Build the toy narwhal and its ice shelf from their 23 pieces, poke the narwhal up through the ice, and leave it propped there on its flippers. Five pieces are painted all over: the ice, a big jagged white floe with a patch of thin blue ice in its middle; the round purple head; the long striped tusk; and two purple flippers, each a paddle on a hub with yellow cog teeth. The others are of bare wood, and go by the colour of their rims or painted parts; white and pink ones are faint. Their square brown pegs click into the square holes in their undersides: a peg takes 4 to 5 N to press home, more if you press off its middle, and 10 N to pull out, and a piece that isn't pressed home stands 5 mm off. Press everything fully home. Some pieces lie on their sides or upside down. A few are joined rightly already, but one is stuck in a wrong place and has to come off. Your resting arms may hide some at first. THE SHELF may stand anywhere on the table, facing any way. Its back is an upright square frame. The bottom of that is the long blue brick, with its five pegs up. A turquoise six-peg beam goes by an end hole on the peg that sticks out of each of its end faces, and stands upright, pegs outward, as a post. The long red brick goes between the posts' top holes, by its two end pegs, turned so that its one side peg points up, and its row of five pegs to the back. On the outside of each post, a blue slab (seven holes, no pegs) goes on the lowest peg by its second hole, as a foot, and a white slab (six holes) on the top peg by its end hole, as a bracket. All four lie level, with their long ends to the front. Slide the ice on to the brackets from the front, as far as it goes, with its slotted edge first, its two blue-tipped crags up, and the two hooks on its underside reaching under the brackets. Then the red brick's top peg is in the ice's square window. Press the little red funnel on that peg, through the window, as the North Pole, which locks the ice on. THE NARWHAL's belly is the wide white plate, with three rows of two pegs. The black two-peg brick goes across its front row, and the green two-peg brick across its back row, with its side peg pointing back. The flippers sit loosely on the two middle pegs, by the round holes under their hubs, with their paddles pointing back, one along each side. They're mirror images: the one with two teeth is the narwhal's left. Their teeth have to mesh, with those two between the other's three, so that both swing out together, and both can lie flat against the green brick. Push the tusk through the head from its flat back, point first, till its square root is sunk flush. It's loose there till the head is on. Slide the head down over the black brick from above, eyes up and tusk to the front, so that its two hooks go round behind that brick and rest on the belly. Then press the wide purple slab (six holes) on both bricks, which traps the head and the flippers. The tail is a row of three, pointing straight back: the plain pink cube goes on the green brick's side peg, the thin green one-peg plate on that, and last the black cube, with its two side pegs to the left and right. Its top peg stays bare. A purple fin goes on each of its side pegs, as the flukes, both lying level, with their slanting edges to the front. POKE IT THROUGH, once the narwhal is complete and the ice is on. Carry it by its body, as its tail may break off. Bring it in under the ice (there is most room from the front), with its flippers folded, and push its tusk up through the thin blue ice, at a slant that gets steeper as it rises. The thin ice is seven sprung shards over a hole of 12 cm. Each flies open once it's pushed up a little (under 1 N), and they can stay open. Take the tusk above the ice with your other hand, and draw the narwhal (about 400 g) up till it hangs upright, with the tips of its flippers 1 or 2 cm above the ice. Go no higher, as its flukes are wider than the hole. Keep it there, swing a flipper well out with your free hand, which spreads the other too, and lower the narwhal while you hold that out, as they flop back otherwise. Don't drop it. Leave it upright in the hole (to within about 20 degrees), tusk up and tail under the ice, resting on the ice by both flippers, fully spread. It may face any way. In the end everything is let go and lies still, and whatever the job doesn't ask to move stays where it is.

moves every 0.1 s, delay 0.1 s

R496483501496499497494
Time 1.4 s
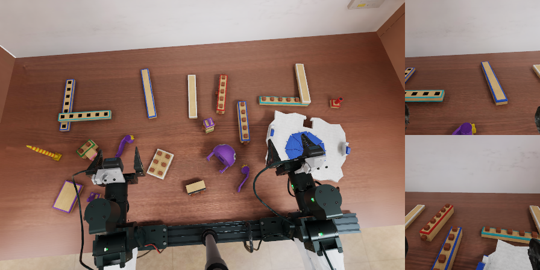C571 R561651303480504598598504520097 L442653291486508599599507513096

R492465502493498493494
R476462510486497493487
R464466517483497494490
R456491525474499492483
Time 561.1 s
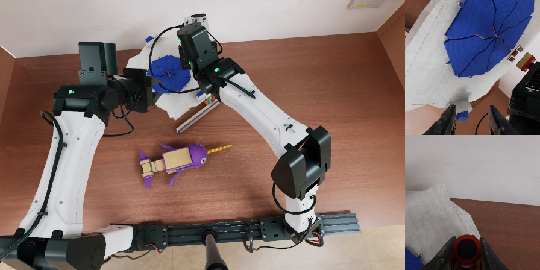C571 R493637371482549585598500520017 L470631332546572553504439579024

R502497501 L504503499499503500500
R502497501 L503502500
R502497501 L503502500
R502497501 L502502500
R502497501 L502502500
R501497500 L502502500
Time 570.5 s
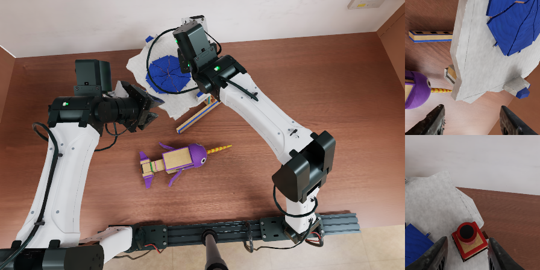C571 R493635366484555582598498521032 L469639317554576538553435555044

R500487506505502501500 L498511471523544517507
R500486506506502501500 L495513472523543518511
R501485507506502501500 L491516474523543520508
R501485507506502501500 L495517473522545520510
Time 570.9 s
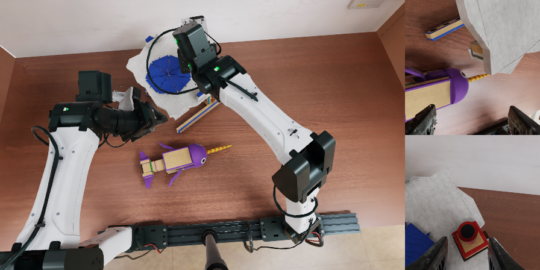C571 R493636366484556582598498521032 L470645308555579527579440515058

R501485507506502501500 L498518472522546520507
R501485507506502501500 L497519474522546519510
R501485507506502501500 L496520474521545519507
R501485507506502501500 L494521478522545519510
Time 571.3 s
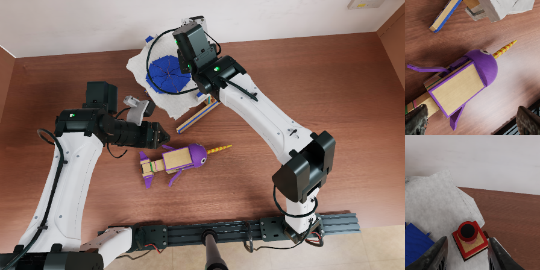C571 R493636366484556582598498521032 L470651300551584518585456470070

R501485507506502501500 L494521481523544519507
R502487505504502500500 L493523483522544519506
R503489504503502500500 L493524484521543519500
R502490504503502500500 L493524486519540518500
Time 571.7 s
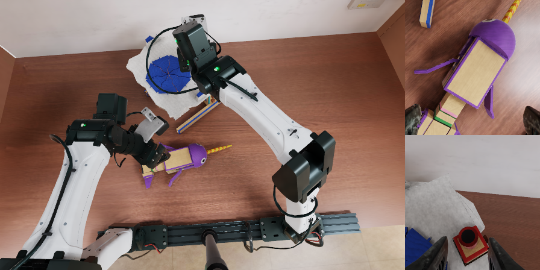C571 R493634367484554583598499520032 L470659293542589514568479430079

R501490504503501501500 L493523488517537517500
R501490503503501501500 L493519492515532515500
R501490503503501501500 L494516494512527513500
R501491503 L494511497509520510500
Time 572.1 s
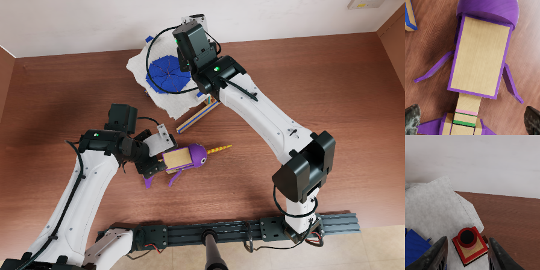C571 R493634367484553583598499520032 L469666290534593514542498409079

R501491503 L495508498507515507500
R501491503 L499507498504509503500
R501491503 L502507497500506500500
R501491503 L503505497499504499500
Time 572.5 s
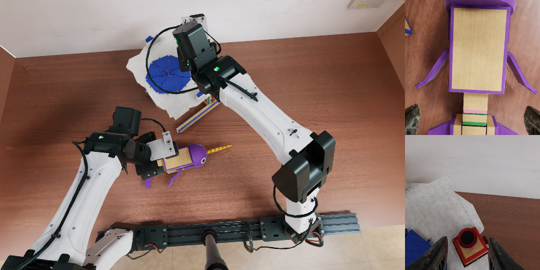C571 R493634367484553583598499520032 L469669290532594514531503405079

R501491503 L503505498498502499500
R501491503 L503503498
R501491503 L503502498
R501492502 L502501498
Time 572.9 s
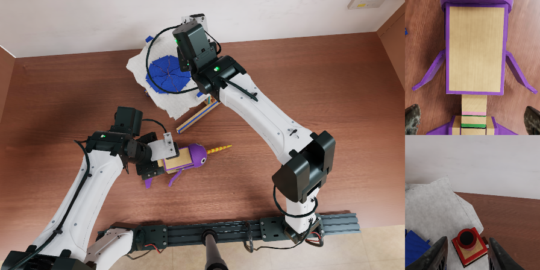C571 R493634367484553584598499519032 L469670289532594512530502405079

R501493502 L502501498
R501496501 L502501498
R500496501 L502501498
R501496501 L502501498
R501496501 L502501498
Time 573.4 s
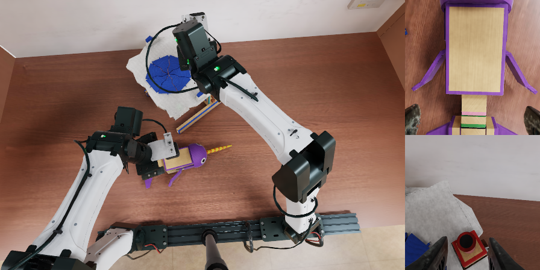C571 R493633367484552584598499519032 L469670289532594512530502405079

R501497501 L502501498
R501497501
R500497500
R501498501
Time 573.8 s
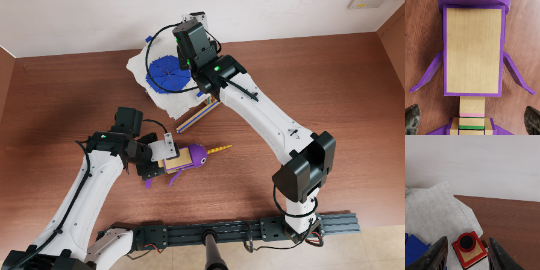C571 R493632367484551584598499519032 L469670289533594511530501405079

R501499500
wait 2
L501512502501499501500
L502522504500497503500
L502526502498496504500
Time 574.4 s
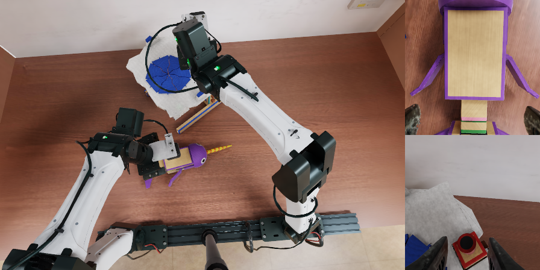C571 R493632367484551584598499519032 L470673290533593513529503404079

L501524501497495504500
L499519501498495504500
R500500500 L499516501499496503500
L498513502499496503500
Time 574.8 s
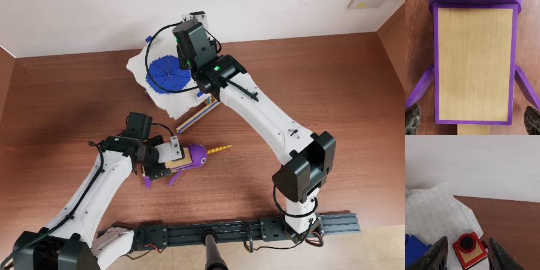C571 R493632367484551584598499519032 L472679290532594513530503405079

L498512501499497503500
R500501500 L498511501499497503500
L497509501499497503500
L499505501499498501500
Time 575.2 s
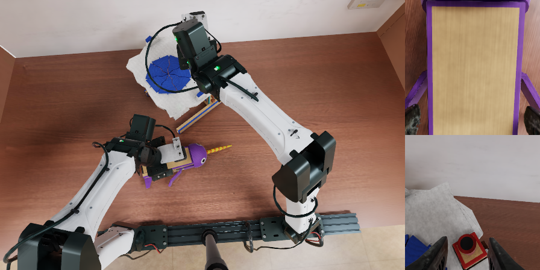C571 R493632367484551585598499519032 L473682290532594512530502405079

L501502500499500500500
hold
L502501500500501499500
hold
hold
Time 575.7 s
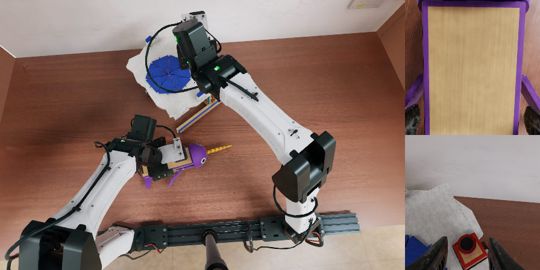C571 R493632367484551585598499519032 L474683290533594512530502404079

hold
hold
hold
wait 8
L499500500500500500460
